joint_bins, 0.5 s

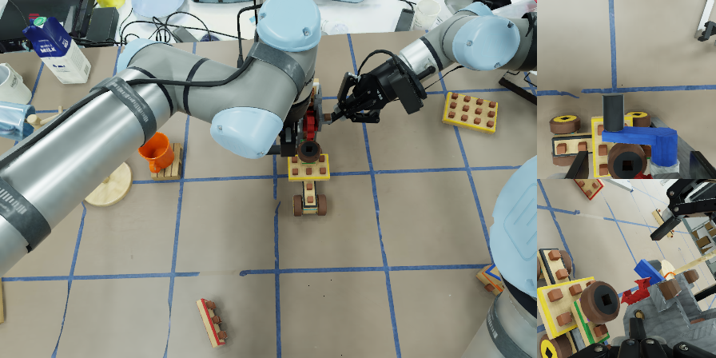R joints 80 -59 83 -75 -40 168, 597 -130 185, -28 83 -49, 42 56 71, 0. L joints -117 -114 -83 -66 94 245, 557 -35 203, 13 0 -99, 99 -3 13, 84. Camera 177 -20 802, 42 4 -91, -2 -100 -5

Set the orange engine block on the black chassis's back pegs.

118 128 111 152 122 117 116 128 128 128 128 128 128 245
